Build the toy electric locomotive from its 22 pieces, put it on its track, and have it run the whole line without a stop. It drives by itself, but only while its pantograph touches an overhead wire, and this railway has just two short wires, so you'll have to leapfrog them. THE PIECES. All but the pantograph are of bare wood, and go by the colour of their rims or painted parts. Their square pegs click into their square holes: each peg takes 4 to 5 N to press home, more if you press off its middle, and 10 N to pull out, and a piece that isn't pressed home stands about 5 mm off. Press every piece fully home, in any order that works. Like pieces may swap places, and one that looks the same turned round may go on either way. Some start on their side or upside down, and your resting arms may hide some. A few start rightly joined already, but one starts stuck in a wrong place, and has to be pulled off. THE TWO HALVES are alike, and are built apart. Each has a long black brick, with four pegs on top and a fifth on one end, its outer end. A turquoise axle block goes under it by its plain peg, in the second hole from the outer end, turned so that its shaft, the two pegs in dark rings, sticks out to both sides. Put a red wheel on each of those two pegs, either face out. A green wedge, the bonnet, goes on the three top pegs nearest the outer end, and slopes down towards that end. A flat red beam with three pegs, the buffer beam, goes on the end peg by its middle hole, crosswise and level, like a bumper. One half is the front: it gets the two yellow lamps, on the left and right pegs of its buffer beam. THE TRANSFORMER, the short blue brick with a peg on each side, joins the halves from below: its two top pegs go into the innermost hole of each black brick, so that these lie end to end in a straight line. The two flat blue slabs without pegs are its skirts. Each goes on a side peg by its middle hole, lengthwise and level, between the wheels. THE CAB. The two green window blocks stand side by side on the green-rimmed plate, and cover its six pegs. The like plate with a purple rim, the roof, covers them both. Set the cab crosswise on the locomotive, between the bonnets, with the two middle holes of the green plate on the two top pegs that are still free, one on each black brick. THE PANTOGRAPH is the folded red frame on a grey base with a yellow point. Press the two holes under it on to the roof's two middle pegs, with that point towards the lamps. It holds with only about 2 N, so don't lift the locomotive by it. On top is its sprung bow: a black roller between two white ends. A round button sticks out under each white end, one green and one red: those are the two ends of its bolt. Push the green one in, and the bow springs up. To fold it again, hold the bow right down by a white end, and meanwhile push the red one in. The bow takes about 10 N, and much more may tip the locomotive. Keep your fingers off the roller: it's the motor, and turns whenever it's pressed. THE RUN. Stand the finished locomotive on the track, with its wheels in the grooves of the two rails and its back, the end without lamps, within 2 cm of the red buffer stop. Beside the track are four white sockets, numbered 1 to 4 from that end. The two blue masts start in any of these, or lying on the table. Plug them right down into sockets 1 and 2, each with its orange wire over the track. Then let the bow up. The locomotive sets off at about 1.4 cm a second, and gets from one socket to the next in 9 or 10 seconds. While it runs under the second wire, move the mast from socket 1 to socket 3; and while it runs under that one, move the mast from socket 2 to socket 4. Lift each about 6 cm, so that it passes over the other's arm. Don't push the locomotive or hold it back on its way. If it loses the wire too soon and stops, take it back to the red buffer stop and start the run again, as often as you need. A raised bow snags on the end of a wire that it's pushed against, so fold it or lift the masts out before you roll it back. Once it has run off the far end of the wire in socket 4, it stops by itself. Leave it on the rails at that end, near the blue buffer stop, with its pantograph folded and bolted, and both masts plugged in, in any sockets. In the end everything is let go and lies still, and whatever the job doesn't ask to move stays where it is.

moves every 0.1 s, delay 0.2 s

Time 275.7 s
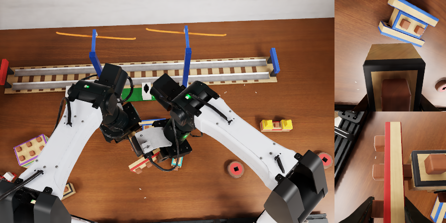C569 R493683293459585466455514588026 L476688311530596498583475550031

R498499500
R498499500
R498499499
R498499499
R498499499
R498499499
R498499499
R498499499
R498500505500500500490 L503500496499500498490
R498501511501499500490 L507500492498501496490
R498502520503500499490 L513499486495502493490
R499502528507501499490 L520496482493503490490
